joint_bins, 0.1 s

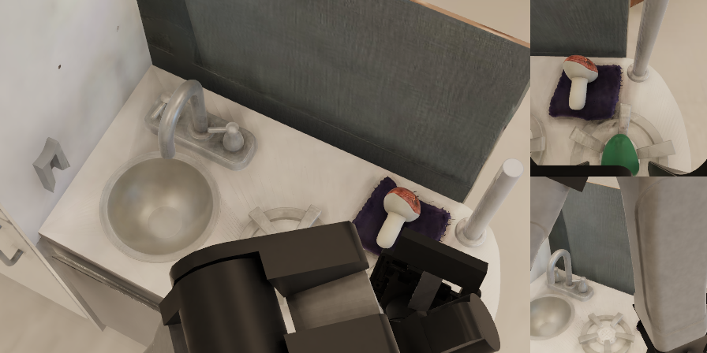R joints -46 115 38 21 -32 -38, 289 -205 51, 71 2 -70, 4 -100 0, 64. Camera -4 -167 971, 37 20 -91, 47 -88 0

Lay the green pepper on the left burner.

129 130 130 126 129 127 229
